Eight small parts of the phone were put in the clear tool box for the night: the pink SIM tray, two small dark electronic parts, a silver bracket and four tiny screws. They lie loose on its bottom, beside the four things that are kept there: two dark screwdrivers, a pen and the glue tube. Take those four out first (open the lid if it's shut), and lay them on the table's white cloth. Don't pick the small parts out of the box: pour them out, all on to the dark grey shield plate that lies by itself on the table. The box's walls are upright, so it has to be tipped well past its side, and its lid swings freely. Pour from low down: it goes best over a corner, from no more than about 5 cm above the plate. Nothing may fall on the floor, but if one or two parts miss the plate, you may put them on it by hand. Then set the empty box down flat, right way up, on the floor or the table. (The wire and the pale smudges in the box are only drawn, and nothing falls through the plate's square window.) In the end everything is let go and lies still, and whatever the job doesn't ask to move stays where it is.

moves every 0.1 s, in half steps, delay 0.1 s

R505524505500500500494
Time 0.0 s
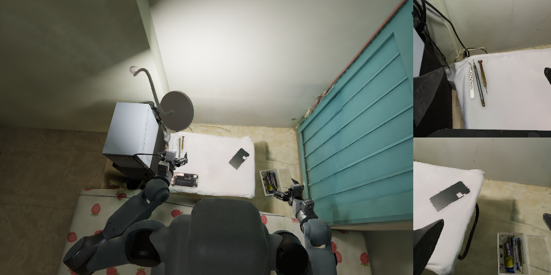C567 R596787311485559580598498520101e596731162 L467783351517556581598502478102e389748227

R512550510498500498494
R523588514496502499485
R528612521496502499488
R530630521494502499480e541540547
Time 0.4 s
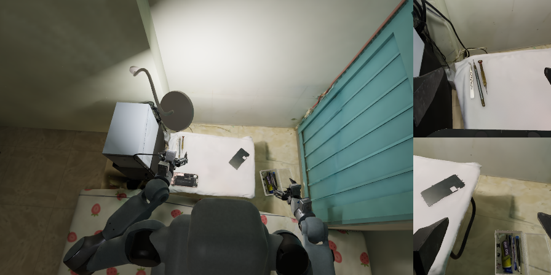C567 R599799313486559579598497520090e599735166 L467783351517556581598502478102e389748227

R533632522494502499486e538544552
R534634520492502499479
R534632520491502498486
R535632524489502496480
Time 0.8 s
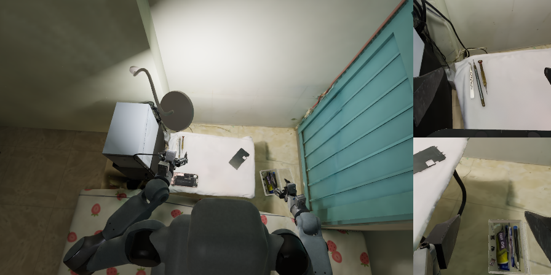C567 R605824318487563577598497519067e606745176 L467783351517556581598502478102e389748227

R535634524485502497486
R538630530480504493481
R538628530476506490487
R535624536467506488482
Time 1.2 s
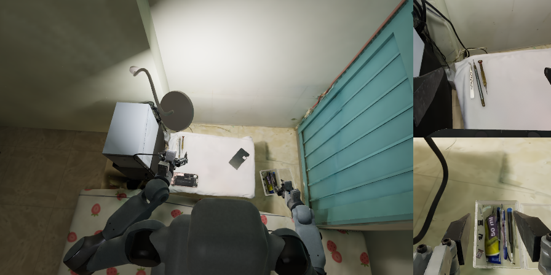C567 R612851324491572569598495517044e608757191 L467783351517556581598502478102e389748227

R537622538461508485488
R537610546454510482484
R535606544448510481489
R524578542459508485490
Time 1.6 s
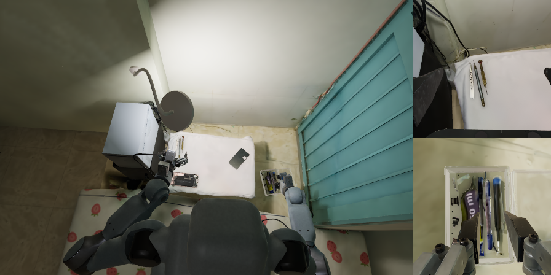C567 R619876330504590543598489514025e611767215 L467783351517556581598502478102e389748227

R528556529469504487494
R533536502479498488500e554456594
R520512498494496491500
R505504495
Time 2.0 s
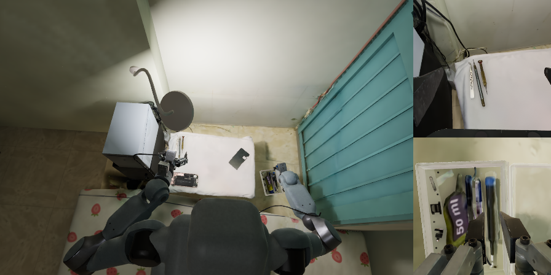C567 R622885336512596526598485513017e622761241 L467783351517556581598502478102e389748227

hold
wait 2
R502522498498500502500
R504542497499500504500
R509550494499502504500
